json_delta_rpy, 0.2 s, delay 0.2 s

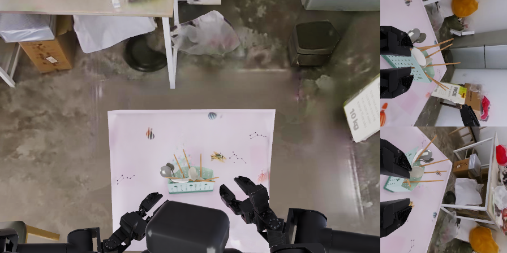R 309 -131 292, 74 43 -52, 48 -88 -4, 40. L 271 106 216, 72 -60 -34, -64 -77 0, 21. Camera 0 -6 1359, 44 1 -90, 0 -100 -1

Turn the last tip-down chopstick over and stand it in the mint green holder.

{"right": {"position": {"x": 0.8, "y": -0.4, "z": -0.4}, "grip": 0.49}}
